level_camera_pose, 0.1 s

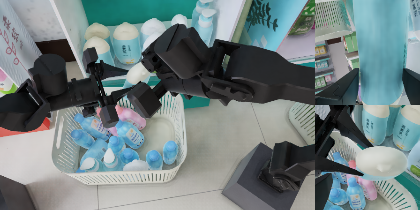R -15 474 320, -56 65 51, 67 -1 74, 86. L -70 540 344, 88 25 40, -34 -23 91, 36. Camera 887, 0 89 46, 100 0 0
R496619330444565551567499574086 L483635336588525540466477591036

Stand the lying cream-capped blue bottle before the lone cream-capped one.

R496620331443564551567500574086 L483635336588525540466476591026
